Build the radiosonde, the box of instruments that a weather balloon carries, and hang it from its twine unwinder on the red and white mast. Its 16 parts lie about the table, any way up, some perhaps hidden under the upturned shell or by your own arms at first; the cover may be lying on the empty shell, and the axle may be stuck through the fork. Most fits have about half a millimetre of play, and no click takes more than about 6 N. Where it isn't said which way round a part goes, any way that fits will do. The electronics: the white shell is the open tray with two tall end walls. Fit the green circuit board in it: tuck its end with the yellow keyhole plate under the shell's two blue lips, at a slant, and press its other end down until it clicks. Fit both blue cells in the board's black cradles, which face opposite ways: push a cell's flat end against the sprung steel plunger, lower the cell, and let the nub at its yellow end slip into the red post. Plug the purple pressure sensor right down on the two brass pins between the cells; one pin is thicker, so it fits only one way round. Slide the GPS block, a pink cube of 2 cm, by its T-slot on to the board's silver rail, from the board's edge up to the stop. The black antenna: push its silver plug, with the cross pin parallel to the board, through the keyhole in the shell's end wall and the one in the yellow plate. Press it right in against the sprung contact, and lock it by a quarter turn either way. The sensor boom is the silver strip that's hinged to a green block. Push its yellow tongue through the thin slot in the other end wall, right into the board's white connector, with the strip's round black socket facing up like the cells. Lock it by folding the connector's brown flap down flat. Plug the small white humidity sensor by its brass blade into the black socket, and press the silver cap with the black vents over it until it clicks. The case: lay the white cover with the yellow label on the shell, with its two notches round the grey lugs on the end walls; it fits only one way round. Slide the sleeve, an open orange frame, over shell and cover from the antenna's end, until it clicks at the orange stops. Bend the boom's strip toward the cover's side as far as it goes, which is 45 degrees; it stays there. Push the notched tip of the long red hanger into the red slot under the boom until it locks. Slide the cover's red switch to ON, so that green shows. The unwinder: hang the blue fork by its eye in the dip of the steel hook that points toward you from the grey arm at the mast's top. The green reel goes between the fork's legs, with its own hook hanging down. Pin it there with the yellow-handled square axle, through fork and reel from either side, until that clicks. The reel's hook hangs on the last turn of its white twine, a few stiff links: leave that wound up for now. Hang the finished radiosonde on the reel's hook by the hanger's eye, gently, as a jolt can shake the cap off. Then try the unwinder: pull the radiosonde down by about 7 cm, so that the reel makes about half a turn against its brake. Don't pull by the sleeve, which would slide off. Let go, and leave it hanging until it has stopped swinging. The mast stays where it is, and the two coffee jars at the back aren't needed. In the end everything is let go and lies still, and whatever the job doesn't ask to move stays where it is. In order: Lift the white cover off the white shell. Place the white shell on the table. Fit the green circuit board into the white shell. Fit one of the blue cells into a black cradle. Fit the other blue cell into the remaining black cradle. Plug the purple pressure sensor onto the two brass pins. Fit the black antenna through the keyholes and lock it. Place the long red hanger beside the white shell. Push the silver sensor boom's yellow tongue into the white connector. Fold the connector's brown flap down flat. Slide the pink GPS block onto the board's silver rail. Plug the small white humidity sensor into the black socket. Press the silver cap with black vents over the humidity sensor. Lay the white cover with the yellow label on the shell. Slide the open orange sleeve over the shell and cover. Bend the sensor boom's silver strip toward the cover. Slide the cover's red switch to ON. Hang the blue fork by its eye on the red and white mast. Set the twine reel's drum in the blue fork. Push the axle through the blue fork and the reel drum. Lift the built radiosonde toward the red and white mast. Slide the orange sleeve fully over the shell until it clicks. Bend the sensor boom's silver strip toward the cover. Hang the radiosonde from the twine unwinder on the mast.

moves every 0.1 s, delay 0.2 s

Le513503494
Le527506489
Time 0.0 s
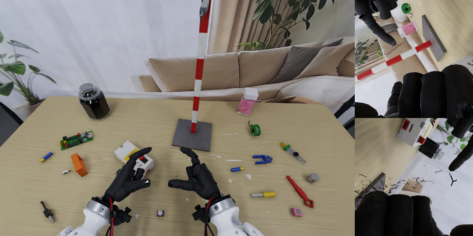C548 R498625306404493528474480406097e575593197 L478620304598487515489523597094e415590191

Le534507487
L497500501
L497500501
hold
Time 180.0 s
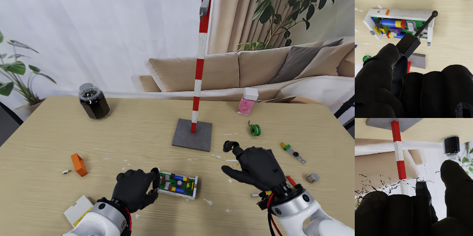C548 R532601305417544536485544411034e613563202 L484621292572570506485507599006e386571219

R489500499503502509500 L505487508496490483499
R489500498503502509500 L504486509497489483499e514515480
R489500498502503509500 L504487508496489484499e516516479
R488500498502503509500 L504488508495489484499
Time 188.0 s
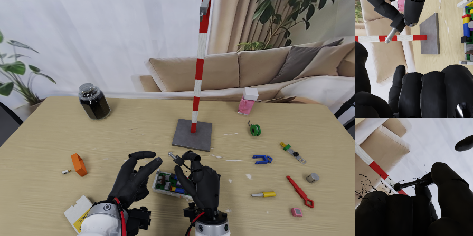C548 R501605304417485554445536425019e573594200 L484599301581486557464564567059e417589185

R511515496494497495490 L507508499506510516507
R511515497494497495490 L507509499505511516500
R511515497494496495490 L506508499505511517500
R511515496494496495490 L506508499505510517500
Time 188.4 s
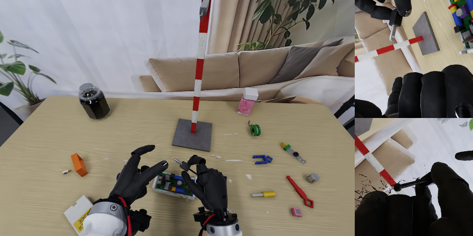C548 R506611303414495551451533419019e579592198 L487602300590502544460549577085e408588192

R511515496494497495490 L506508499505510517500
R510514497494497495490 L506508498506510517500
R510514497493497495490 L506508499506510517500
R510514497493497495490 L507509498505510516500
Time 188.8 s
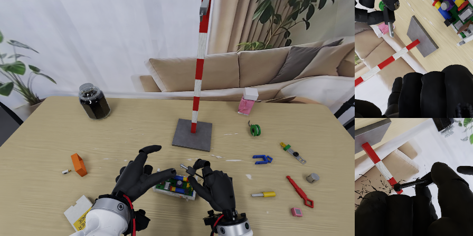C548 R510617302412505546457530415019e585589198 L489605300592521532462534586085e401585201

R510514496494497494490 L506508499505510516500
R510514496494497494490 L506508499505510517500
R510514497494497495490 L506507499506510517500
R509513497494497495490 L506507499506511517500
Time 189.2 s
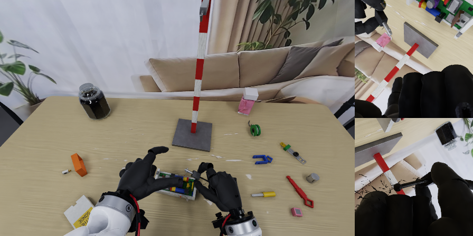C548 R515623302411516542463525411019e590586198 L491608299589541521469519593085e396582210

R509513497494497494490 L505508499506511517500
R509513497494497494490 L505507500506510517500e498496518
R509513497494497494490 L506508499505510517500e500497517
R509512497494498494490 L506508499505509516500
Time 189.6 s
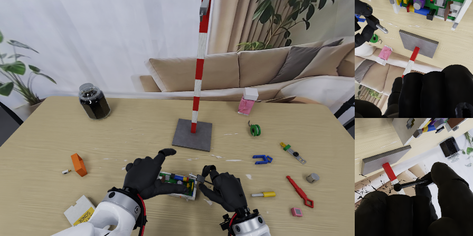C548 R518628301411526536468520407019e595583198 L494611298579560513481504598085e393579220

R509511498494498495490 L506507500506510516500
R508511498494498495490 L505507500506510516500
R508511498494497494490 L505507500506510516500
R508511498494497494490 L506507499506510517500e505499515
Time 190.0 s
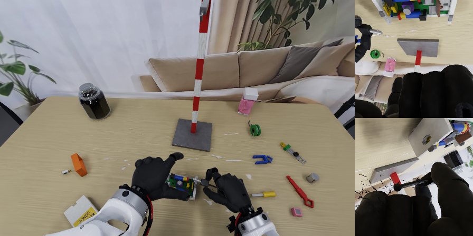C548 R522633300412536531472514405019e598580199 L496615298564576508495494600085e393577227

R509510499494498494490 L506507499506510517500e507501513
R508511499494498495490 L508507498505510516500
R508510499495498495490 L507507499505510516500
R505507499497499496490 L505504500503506509500
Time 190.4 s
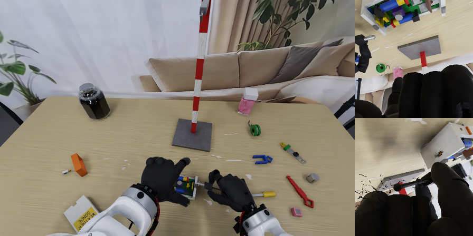C548 R526638299414546524477507403019e601578201 L498618297545589507512487598085e395576234

R503507499498499498490 L504503500503505507500e505503503
R501509498 L504504500504506509500e506504503
R501510498498500499490 L504504499503505509500
R500507498 L503503499502504506500
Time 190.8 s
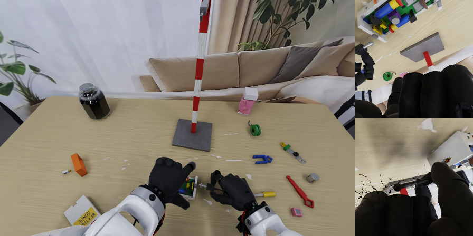C548 R528641299416550521478504402019e602577202 L499620297531595508524484596085e397576238

R499506499 L504503500502504506500
R499508499 L504504500503505509500
R499509499e499502504 L505503499503506509500
R499507499e500501504 L504503499503505507500
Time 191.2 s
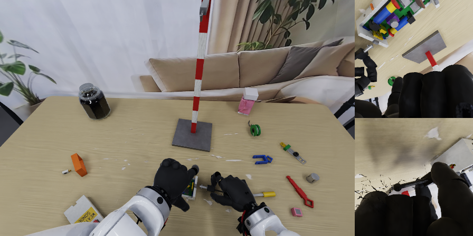C548 R528644299416551521478503403019e601578202 L500622296521597509531484594085e398576241

R499504498 L502501500502502504500
R499502499
hold
hold
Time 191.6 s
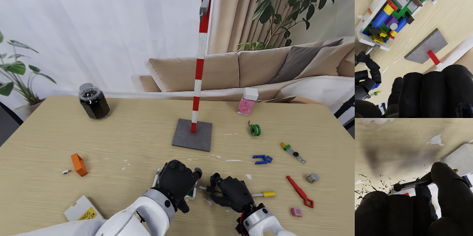C548 R528646299416551521478503403019e601578203 L501623296514598511537484592085e400576243

R499501498
R499501498
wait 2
L492507508499497507500
L485514514498493513500
L482517518498492516500
L483518518498492516500
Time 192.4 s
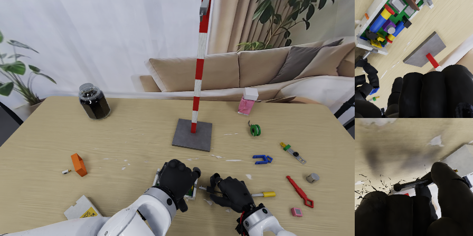C548 R528646299416551520478503402019e601578203 L499625298507599511535488593085e402576245

L483522517498493515500
L483526516498493513500
L486521511499495510500
L491519507500498506500
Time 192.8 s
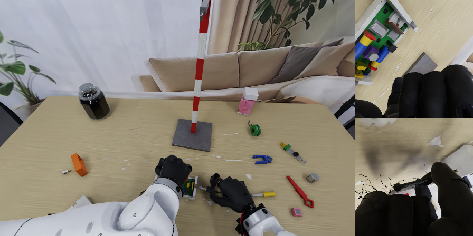C548 R528646299416551520478503402019e601578203 L492633305484598507526497597085e409577250

L494520504500499503500
L493521502
L495517500499499502500
L496514500
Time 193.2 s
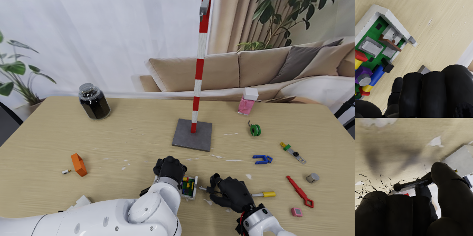C548 R528646299416551520478503402019e601578203 L488641308476597507523499597085e412578251

L498512499
L498510499
L500508498499500499488
L501506498500500499488
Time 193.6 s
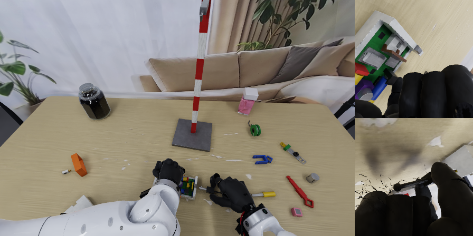C548 R528646299416551520478503402019e601578203 L487645308474596506522500598085e413579250

L503504498500499500492
L506503497
L507502497
L503502498499500500460
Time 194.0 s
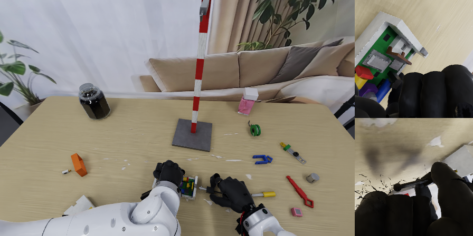C548 R528646299416551520478503402019e601578203 L488647308475597506522500598075e414580250

L501501499499500500460
L499501499500500500460
L499501499500500500460
L499501499500500500460
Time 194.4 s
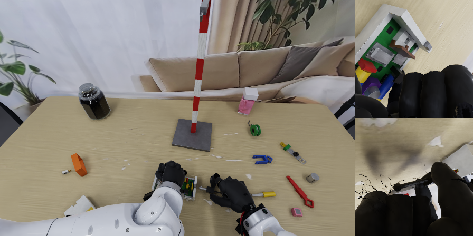C548 R528646299416551520478503402019e601578203 L489647308475597506522500598068e415581250

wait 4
R497499500500498500490
R494499500
R495500501499498500490
R496500501
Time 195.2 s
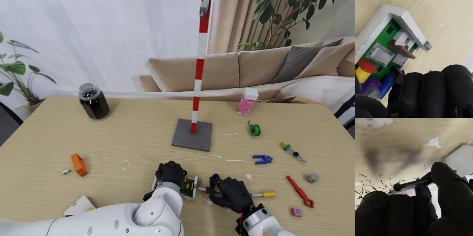C548 R527646298416551519479503402019e601578203 L489647308475597506522500598068e415581250

R496499502
R496499502
R496499502
R495499502
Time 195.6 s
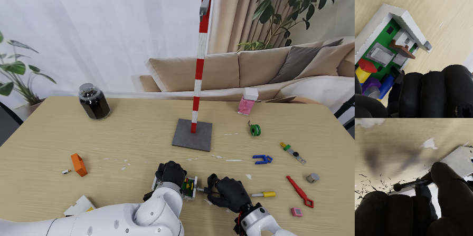C548 R526646298416551518481502402019e601579204 L489647308475597506522500598068e415581250

R493499503
R495499502
R494500502
R493500502
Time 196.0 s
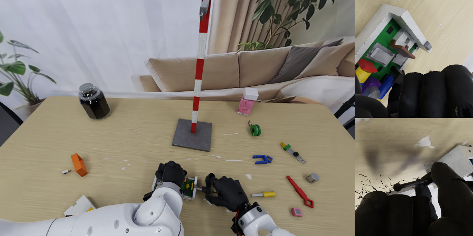C548 R524646299416551518481502402019e600580204 L489647308475597506522500598068e415581250

R494500501
R495500501
R493500502
R494500501
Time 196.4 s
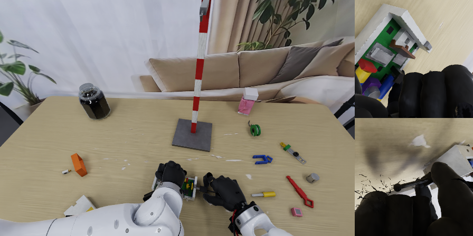C548 R522646299416551518481502402018e599580205 L489647308475597506522500598068e415581250

R494500501
R493500502
R494500501
R494500501
